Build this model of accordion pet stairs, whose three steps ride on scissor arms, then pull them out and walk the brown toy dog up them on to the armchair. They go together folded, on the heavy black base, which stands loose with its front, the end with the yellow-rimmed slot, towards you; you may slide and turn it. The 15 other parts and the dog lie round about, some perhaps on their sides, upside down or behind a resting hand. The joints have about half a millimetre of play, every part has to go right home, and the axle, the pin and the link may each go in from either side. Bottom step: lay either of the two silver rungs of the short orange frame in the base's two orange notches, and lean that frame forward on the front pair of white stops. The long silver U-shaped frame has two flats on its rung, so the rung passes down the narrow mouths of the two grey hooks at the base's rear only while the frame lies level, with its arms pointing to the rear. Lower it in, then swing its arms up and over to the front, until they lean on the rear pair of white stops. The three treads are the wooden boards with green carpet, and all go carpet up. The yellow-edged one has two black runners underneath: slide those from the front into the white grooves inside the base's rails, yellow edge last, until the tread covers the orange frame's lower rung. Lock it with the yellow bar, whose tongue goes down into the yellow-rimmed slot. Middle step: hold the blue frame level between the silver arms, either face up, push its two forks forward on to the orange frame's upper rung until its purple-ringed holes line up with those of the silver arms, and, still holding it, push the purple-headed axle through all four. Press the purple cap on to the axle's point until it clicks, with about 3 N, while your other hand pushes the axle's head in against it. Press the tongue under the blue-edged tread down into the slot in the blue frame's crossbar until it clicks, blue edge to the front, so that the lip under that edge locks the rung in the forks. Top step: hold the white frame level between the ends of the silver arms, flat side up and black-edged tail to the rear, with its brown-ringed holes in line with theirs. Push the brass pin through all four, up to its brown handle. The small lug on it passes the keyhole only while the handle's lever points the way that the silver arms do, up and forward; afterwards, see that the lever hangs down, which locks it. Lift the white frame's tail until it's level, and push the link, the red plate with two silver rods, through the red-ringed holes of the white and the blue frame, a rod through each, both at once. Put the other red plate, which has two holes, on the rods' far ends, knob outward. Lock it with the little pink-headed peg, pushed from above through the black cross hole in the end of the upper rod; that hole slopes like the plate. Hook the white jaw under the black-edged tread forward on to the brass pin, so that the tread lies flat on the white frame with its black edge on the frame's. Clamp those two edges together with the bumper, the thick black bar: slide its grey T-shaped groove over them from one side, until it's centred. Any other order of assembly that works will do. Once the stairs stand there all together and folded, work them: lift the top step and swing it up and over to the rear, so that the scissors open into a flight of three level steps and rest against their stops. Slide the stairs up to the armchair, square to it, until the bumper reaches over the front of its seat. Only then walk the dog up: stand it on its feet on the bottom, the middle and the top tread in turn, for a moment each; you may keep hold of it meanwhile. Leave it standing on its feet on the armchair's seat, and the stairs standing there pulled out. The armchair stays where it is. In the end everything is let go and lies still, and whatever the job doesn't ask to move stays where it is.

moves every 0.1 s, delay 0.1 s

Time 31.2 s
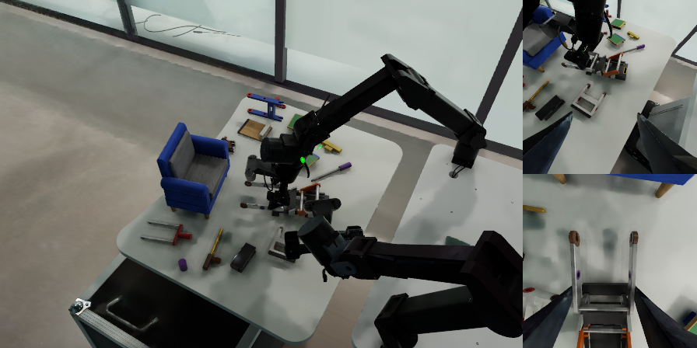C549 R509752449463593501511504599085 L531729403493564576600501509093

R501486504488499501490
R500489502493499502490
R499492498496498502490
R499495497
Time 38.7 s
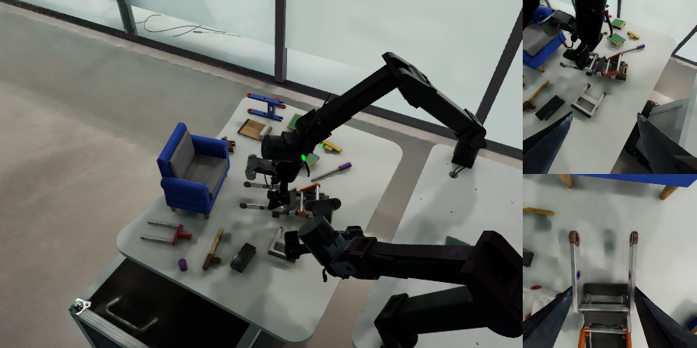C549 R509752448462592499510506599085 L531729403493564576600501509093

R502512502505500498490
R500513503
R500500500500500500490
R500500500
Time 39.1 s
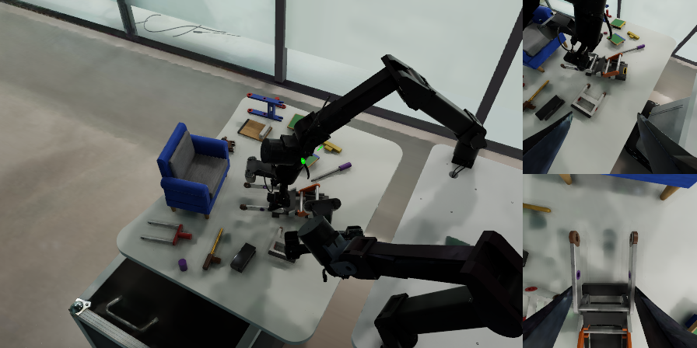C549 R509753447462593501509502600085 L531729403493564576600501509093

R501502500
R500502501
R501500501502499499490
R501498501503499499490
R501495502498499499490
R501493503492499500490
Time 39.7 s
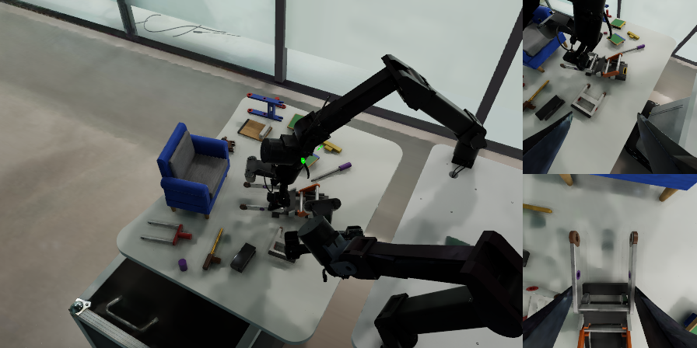C549 R509752447463593501509502600085 L531729403493564576600501509093

R501491504489499501490
R499489506488499502490
R498492505493500501490
R499496501
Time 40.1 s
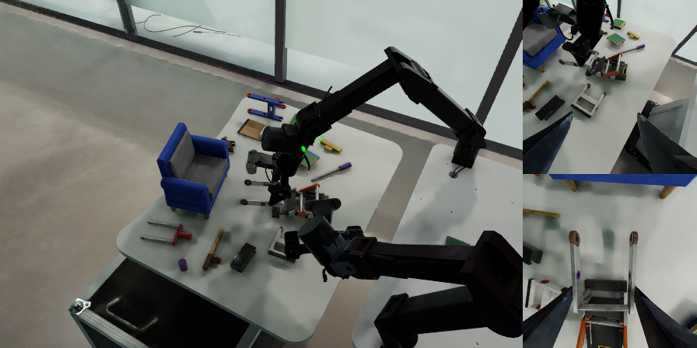C549 R509749449462592489509515598085 L531729403493564576600501509093

hold
hold
hold
hold
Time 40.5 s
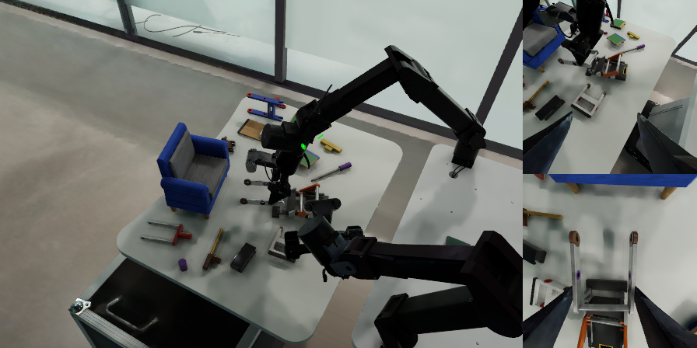C549 R509749449462592488509517598085 L531729403493564576600501509093

hold
R500502502
R500504502
R500506502
R500507502501499501490
R500509502
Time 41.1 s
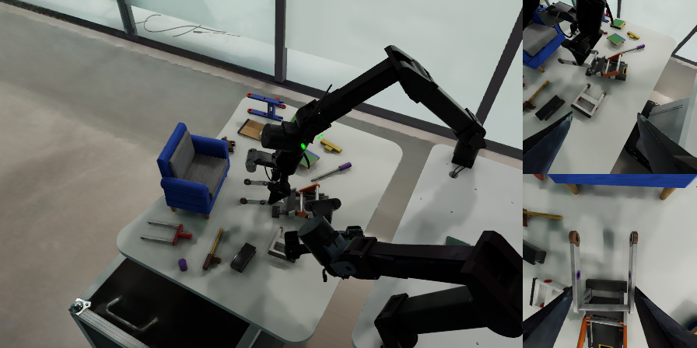C549 R509749449462592488509517598085 L531729403493564576600501509093

R500509502
R499507502
R500506502
R501506500
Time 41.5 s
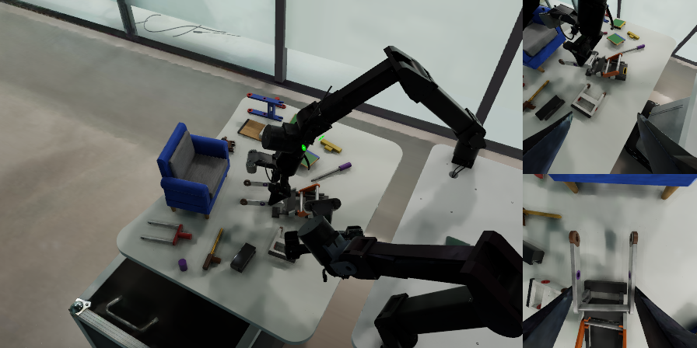C549 R509750449461591488508517598085 L531729403493564576600501509093

R501507499
R500507497
R500506496
R500505496
R500504497
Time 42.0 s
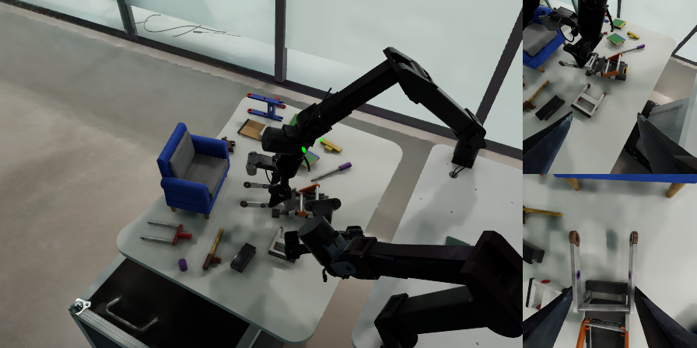C549 R509751448461591487507517598085 L531729403493564576600501509093

R500505499
R500505499
R501505499
R501505499503500499490
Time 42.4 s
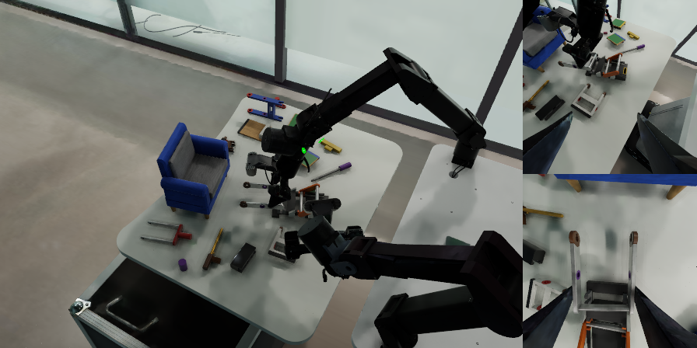C549 R509751447461591488507516598085 L531729403493564576600501509093

R501506498505501499490
R501506499507501499490
R501506499507500499490
R501507500507500498490
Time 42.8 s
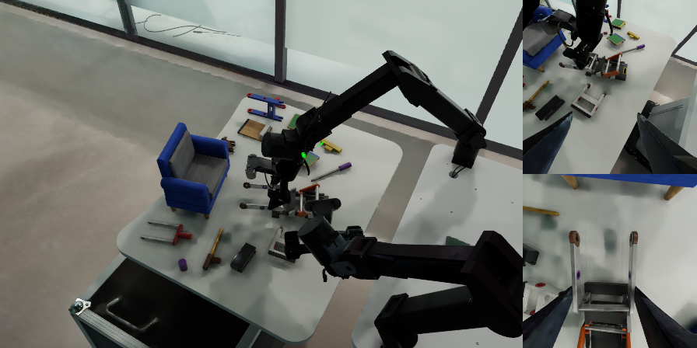C549 R509752447461592495508509599085 L531729403493564576600501509093

R501508501507500498490
R501510501507500499490
R501511502504500499490
R500509502
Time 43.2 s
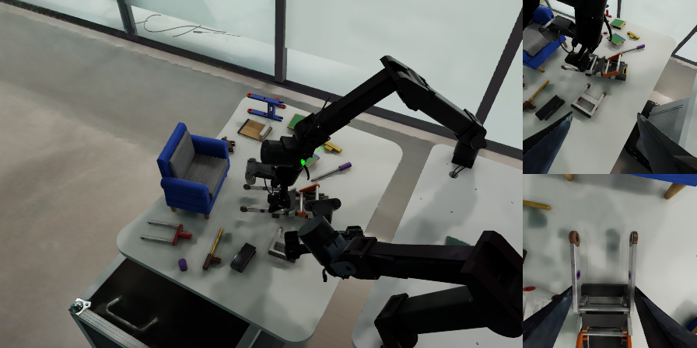C549 R509754447463593501508502600085 L531729403493564576600501509093

R500506502
R500503502
R500502502
R500502502
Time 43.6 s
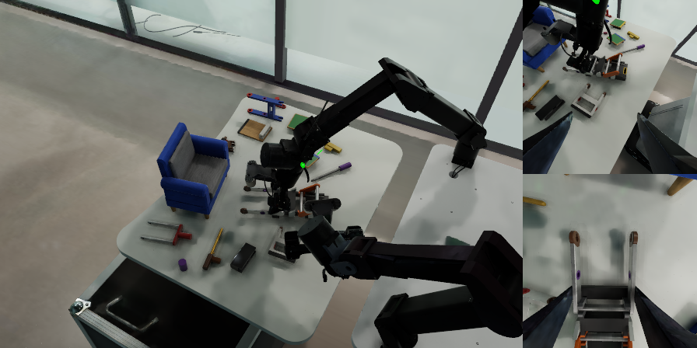C549 R509756447463593502508501600085 L531729403493564576600501509093

R500502502
R500502502
R500502502
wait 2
R500501501501500500514
R500501501501500500509
R500501501501500500507
hold
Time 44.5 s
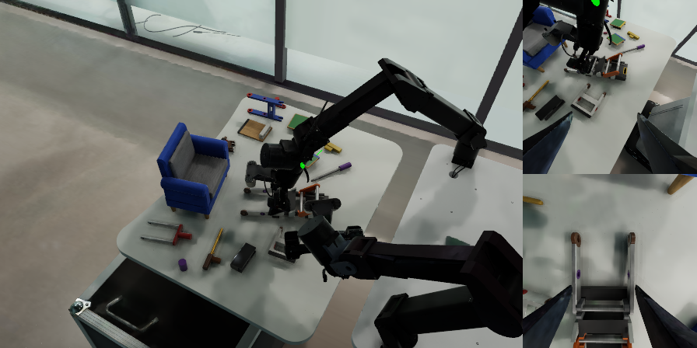C549 R509756447463593502508501600092 L531729403493564576600501509093

hold
hold
R485503501
R471507502
R480507503
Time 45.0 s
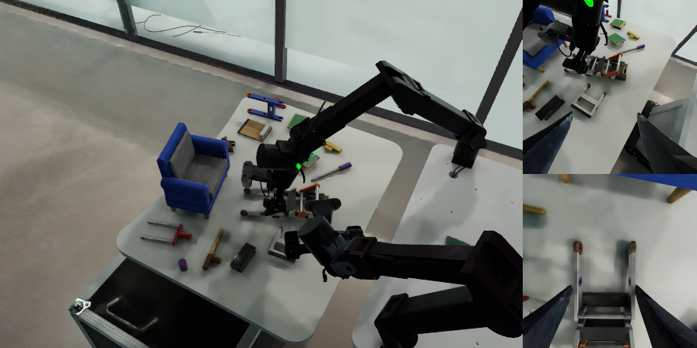C549 R504756447461592502508501600092 L531729403493564576600501509093

R491507503500499498500
R492504500
R495503498
R501502499
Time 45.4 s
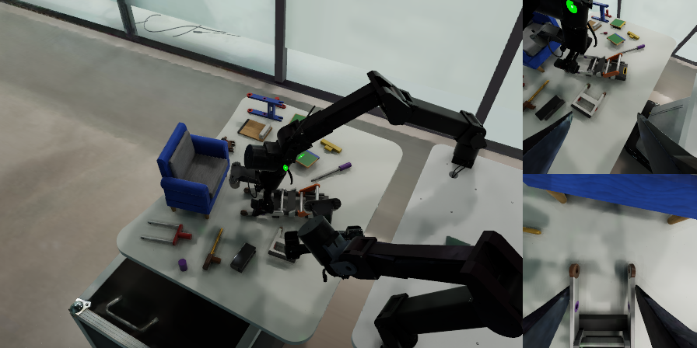C549 R498758448461592503508500600092 L531729403493564576600501509093

R503501500500500499460
R502501499500500499460
R502501499500500499460
R502501499500500499460
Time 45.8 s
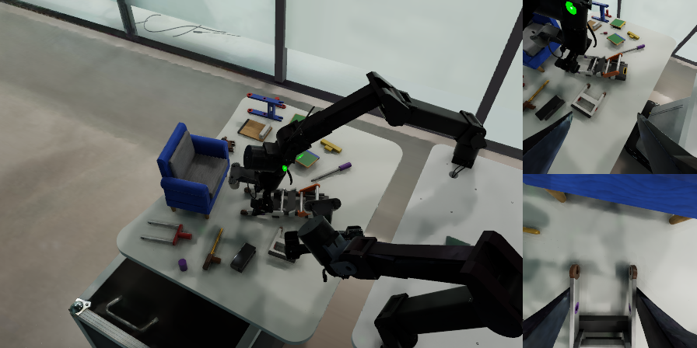C549 R498759448462592503508500600085 L531729403493564576600501509093

R502501500500500499460
R501495500500500508490
R500490500501500516490
R498486499502500521490
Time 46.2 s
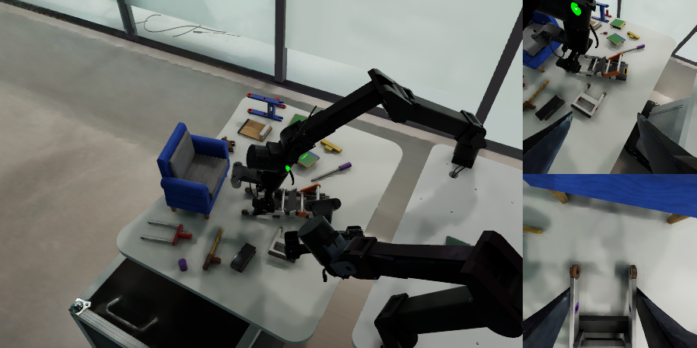C549 R499758448457590503508501600085 L531729403493564576600501509093

R496483499503500523490
R498483499503499523490
R499484498503499523490
R501485498503500523490
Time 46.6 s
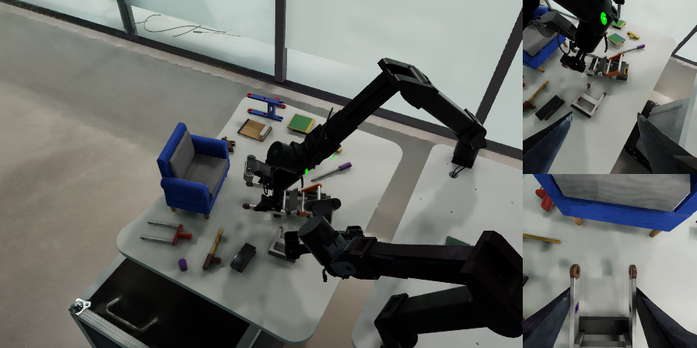C549 R499753448433574505508500600085 L531729403493564576600501509093

R502485499503500523490
R503485499502500523490
R504486498503499522490
R505486499503499522490
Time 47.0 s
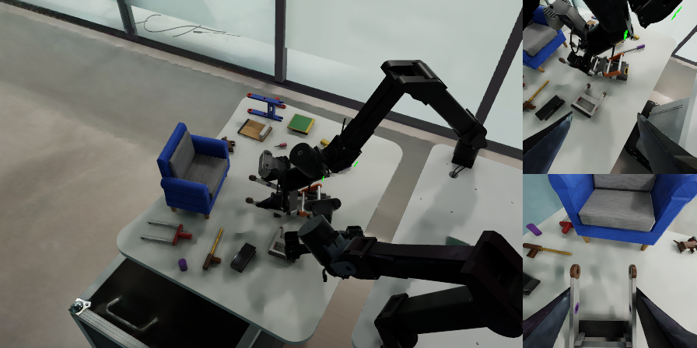C549 R500748448415552506508500600085 L531729403493564576600501509093

R506487499503500523490
R507487499503500523490
R508487499503500523490
R506492499502500515490
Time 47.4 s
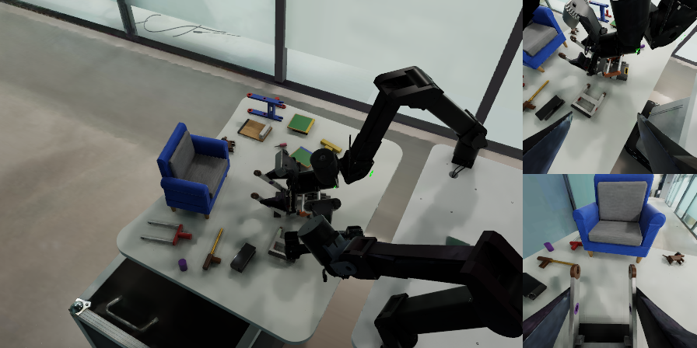C549 R502744448404526507507500600085 L531729403493564576600501509093

R502495499501500507490
R501498499
hold
hold
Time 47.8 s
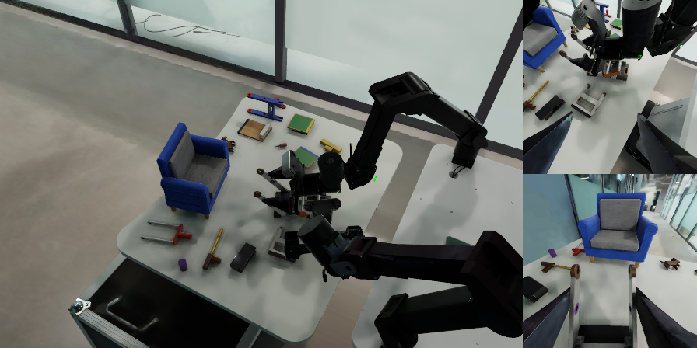C549 R503743448402517508508499600085 L531729403493564576600501509093

hold
hold
R504496499501499506509
R508493499501499511500
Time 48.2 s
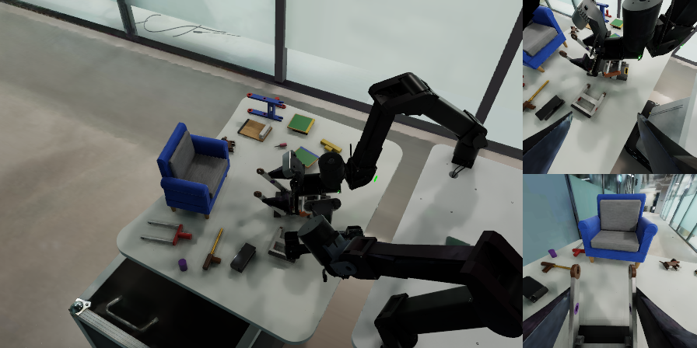C549 R503743448402516507507499600085 L531729403493564576600501509093

R511491499501500513500
R511491499501500512500
R513492498501500507500
R515493499
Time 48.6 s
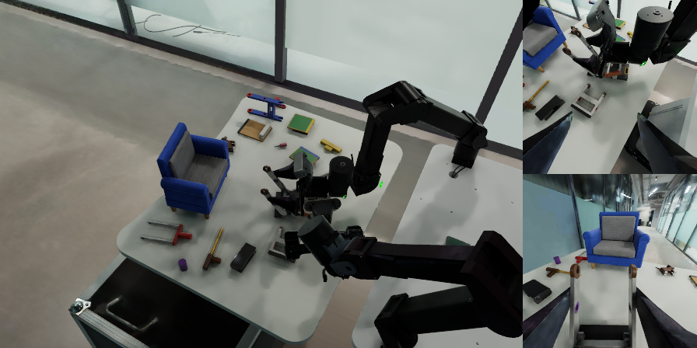C549 R507741448400501507507499600085 L531729403493564576600501509093

R517495499
R517496499
R517498499499500498500
R517500499499500496500
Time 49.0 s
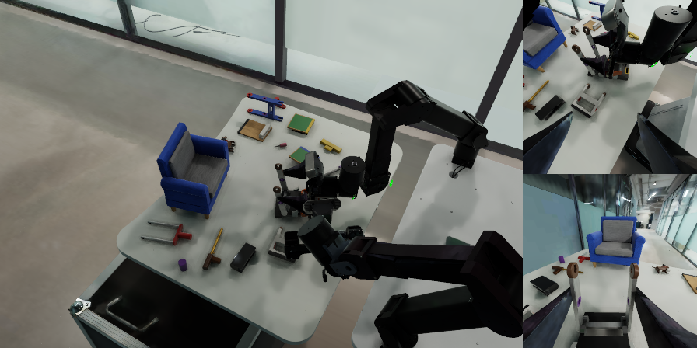C549 R513739447400500507507498600085 L531729403493564576600501509093

R517503499499501494500
R517506499499501492500
R517509499499500487500
R517512499498500483500
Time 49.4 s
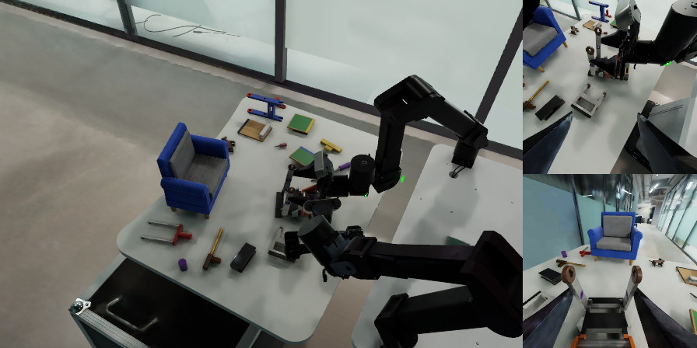C549 R520740446401508507507498600085 L531729403493564576600501509093

R514515499498500482500
R512516499498500483500
R511516499499500485500
R509514499500500489500
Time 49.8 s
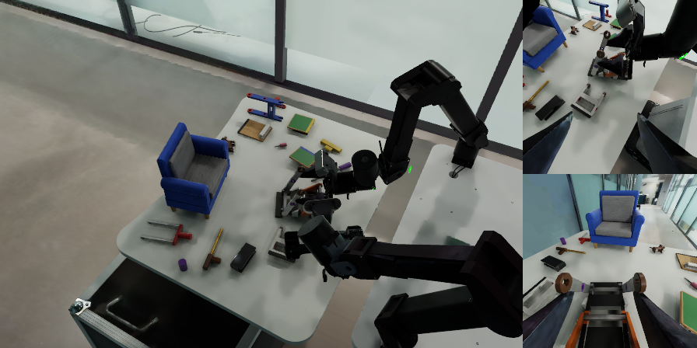C549 R525742446404525508508499600085 L531729403493564576600501509093

R508514500500499491500
R508516500500499490500
R509517499500499488500
R510519499500499487500
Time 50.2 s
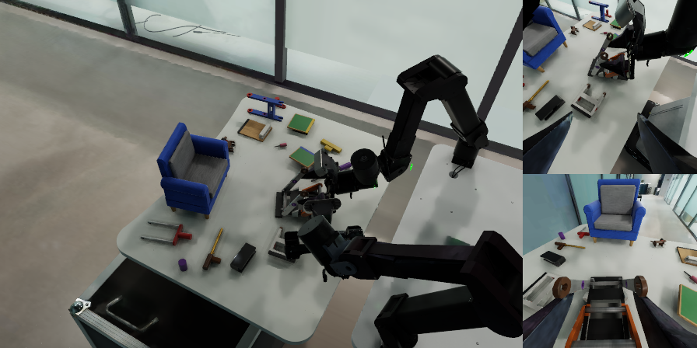C549 R526743446405532508508500600085 L531729403493564576600501509093

R511521499500499486500
R508517499500499490500
R505510500500499494500
R504507500500499496500
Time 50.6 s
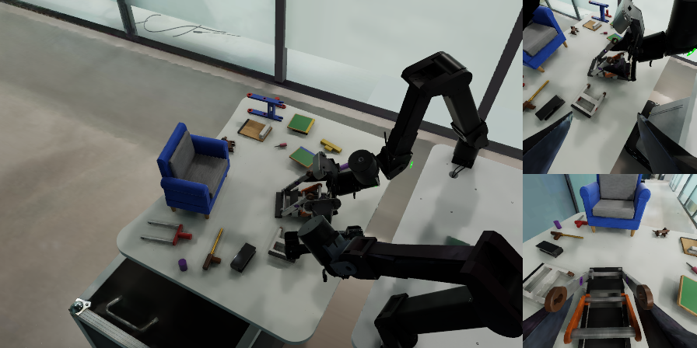C549 R528746446409541508509500600085 L531729403493564576600501509093

R503507500500499496500
R503507500500499496500
R503506500500499497500
R503506500501499497500
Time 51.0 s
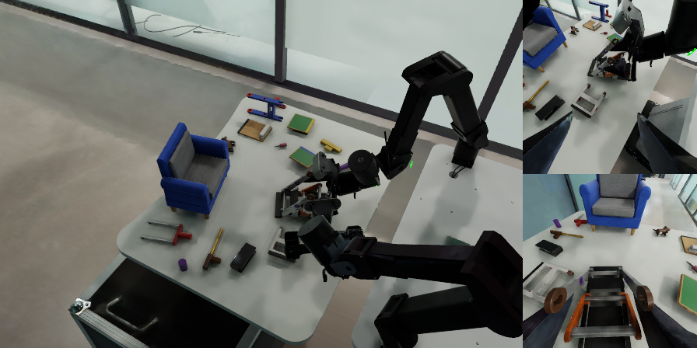C549 R529746446409542508509500600085 L531729403493564576600501509093

R502505500
R502504500
hold
hold
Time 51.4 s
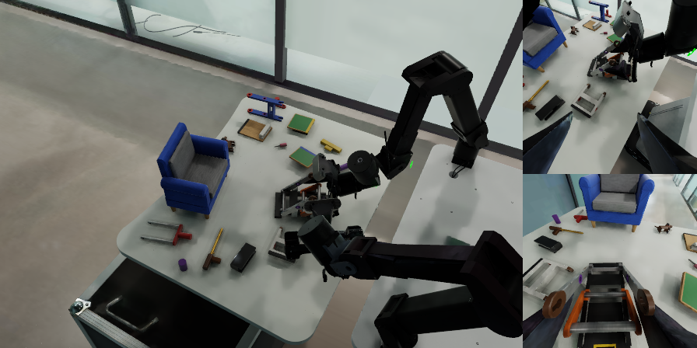C549 R529748446410544507508499600085 L531729403493564576600501509093

hold
R499499501500500501514
R499499501500500501509
R498496501499500502506
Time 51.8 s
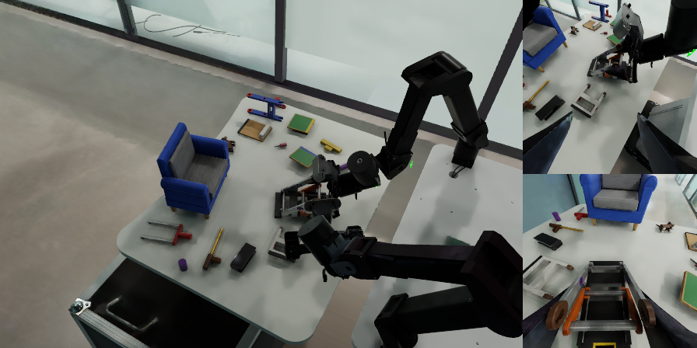C549 R530749445411545506506498600090 L531729403493564576600501509093

R497495501
R497495500
R498496500
R499497500
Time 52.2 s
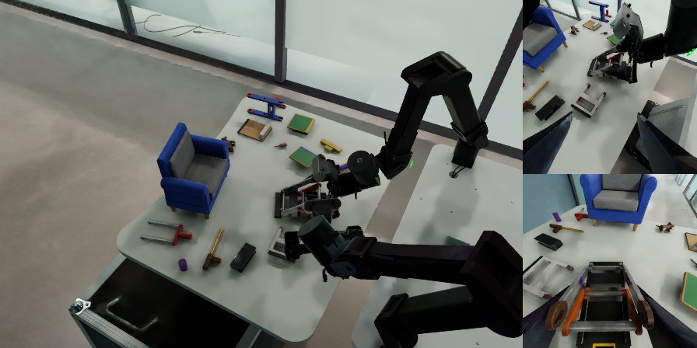C549 R530748446411544506506499600093 L531729403493564576600501509093

hold
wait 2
R500477503500501500500
R501455505
R504460517500503497500
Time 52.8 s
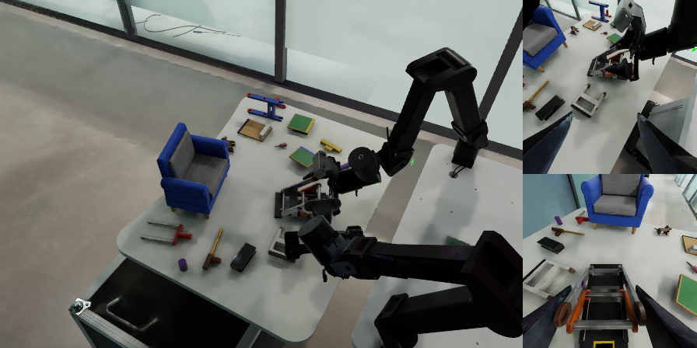C549 R529742446410543506507500600093 L531729403493564576600501509093

R509483529500504493500
R511496534500504491500
R511499533499503492500
R510500533498503494500
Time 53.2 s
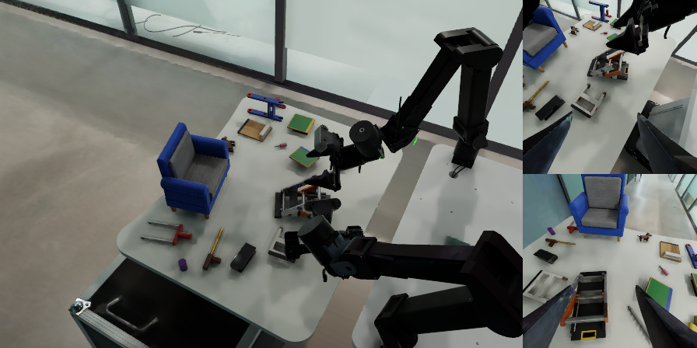C549 R531732457413547511513500599093 L531729403493564576600501509093

R511502535499503493500
R510502535499502494500
R510503534499502494500
R510504534499502493500
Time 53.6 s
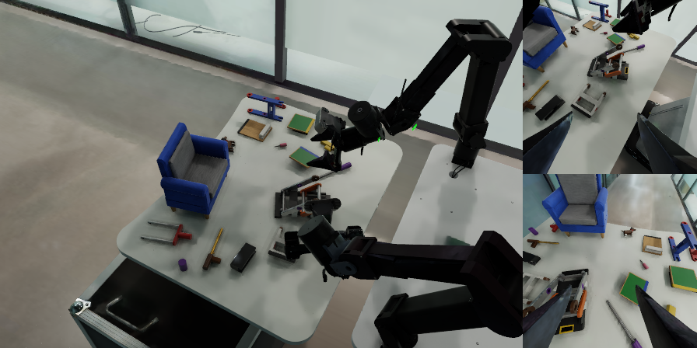C549 R535732471417553515519501598093 L531729403493564576600501509093

R510503533499502493500
R510503533499502494500
R510502533499502494500
R506501520499501496500
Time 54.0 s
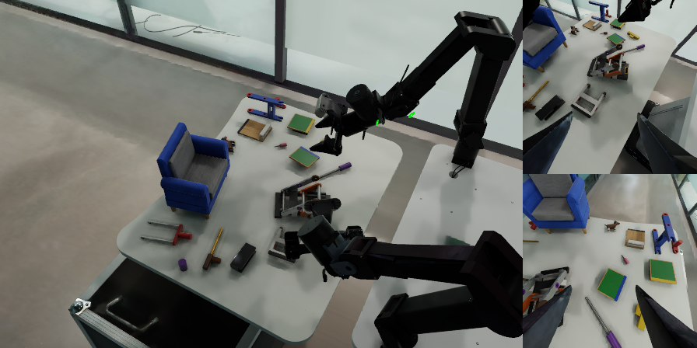C549 R539732486422559519525502597093 L531729403493564576600501509093

R505501520499501496500
R506501526498501495500
R509500535499503495500
R506501520499501496500
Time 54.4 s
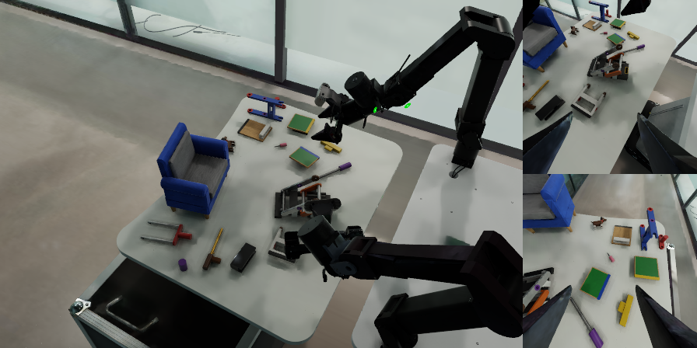C549 R541732497425563522529502596093 L531729403493564576600501509093

R506504519499500496500
R507506526498501495500
R509508535498503494500
R506507519499501495500
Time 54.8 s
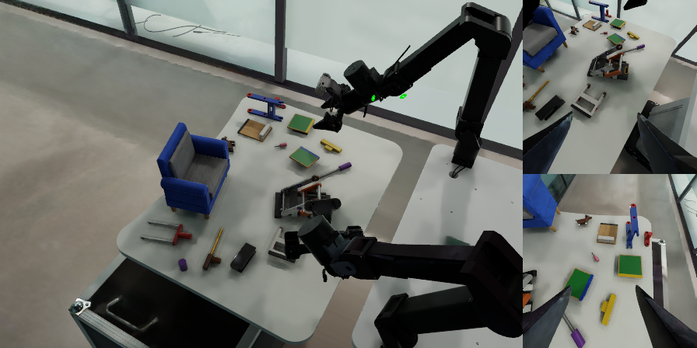C549 R544733508429566525534501594093 L531729403493564576600501509093

R505514514498500496500
R505522518498501495500
R506524523498502495500
R501514514
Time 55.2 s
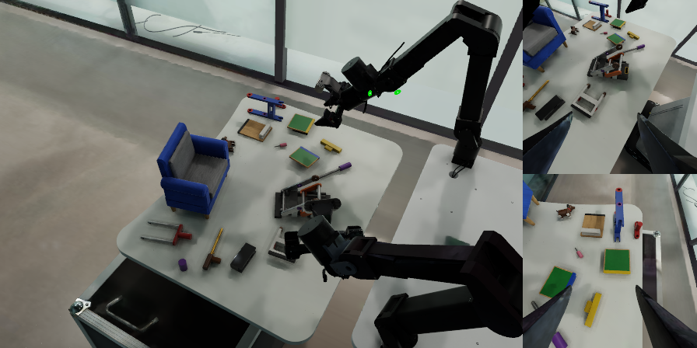C549 R547739516435571526538501593093 L531729403493564576600501509093

R496512508499500499500
R494514506
R495515506499500499500
R496511505
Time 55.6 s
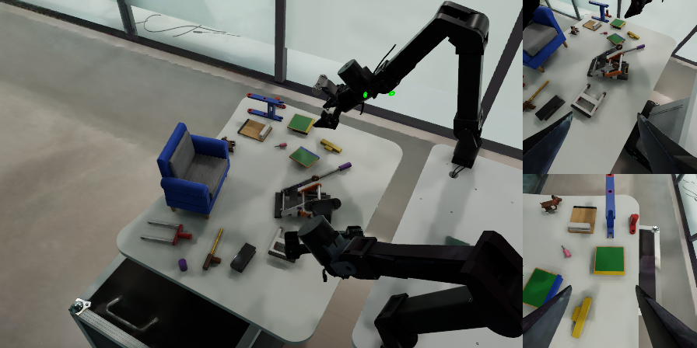C549 R546745520437573526539501592093 L531729403493564576600501509093

R496508504500500499500
R497507503
R497507503
R498507503
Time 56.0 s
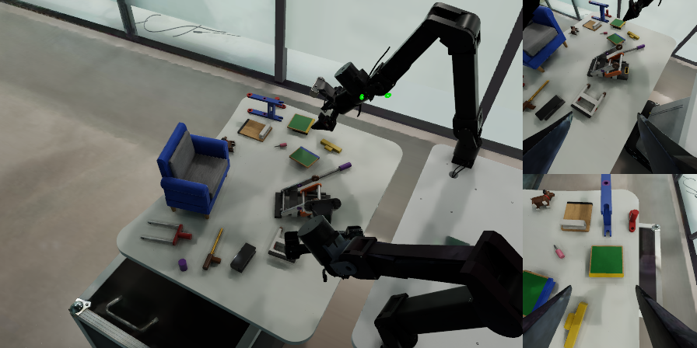C549 R545748522438574527540500592093 L531729403493564576600501509093

R498507503499500499500
R498506503
R498504501
R499503499
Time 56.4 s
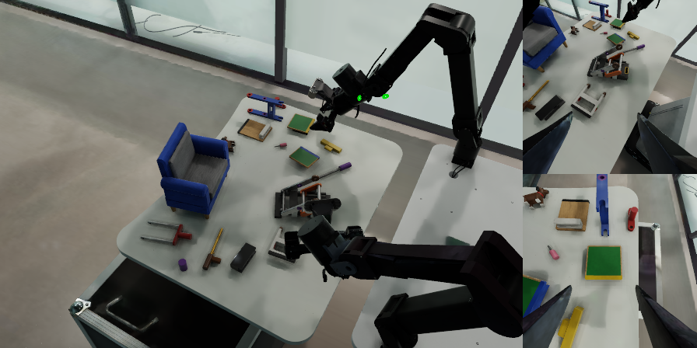C549 R545750523439574527541500591093 L531729403493564576600501509093

hold
hold
R495507500
R491513501
R490513500
